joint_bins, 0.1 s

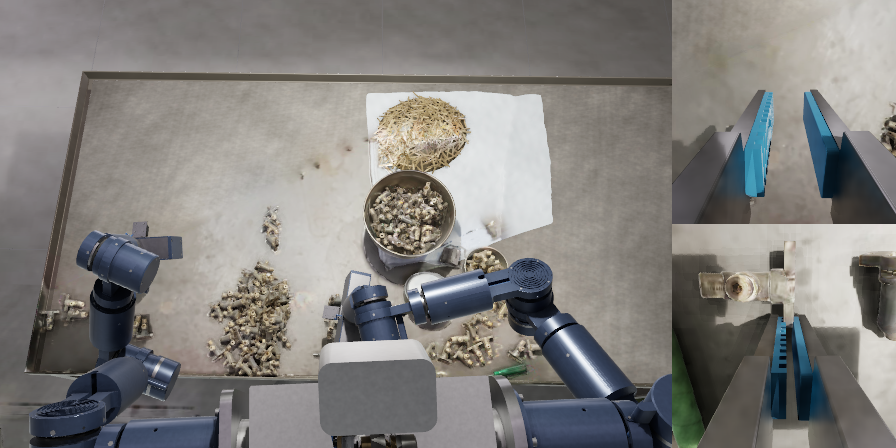R joints 152 -108 -12 78 61 -74 -157, 252 27 14, 2 16 -99, 98 -22 -1, 4. L joints -107 -88 113 -133 -3 132 -26, 398 409 158, 30 -2 -95, 1 -100 2, 16. Camera 21 34 1329, 33 0 -94, -4 -100 -1

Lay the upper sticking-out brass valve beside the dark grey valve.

128 128 128 127 129 128 128 0 128 128 128 128 128 128 128 42
